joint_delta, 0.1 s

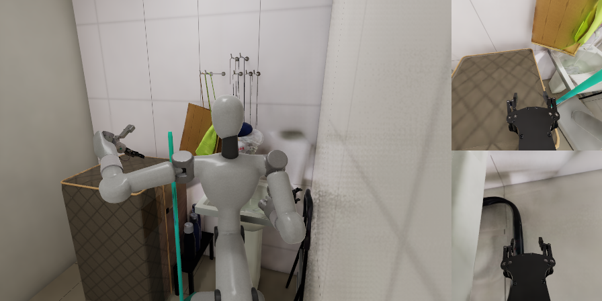R joints -44 6 -5 -122 -48 62 -42, 234 -443 89, 48 -88 2, -11 -4 99, 64. L joints 73 67 -98 -91 -48 41 -70, 341 531 323, 74 -35 -57, -43 -90 0, 71. Camera -1074 79 783, 95 -6 -29, -6 -100 0

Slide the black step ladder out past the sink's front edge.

R508509523518513534535500
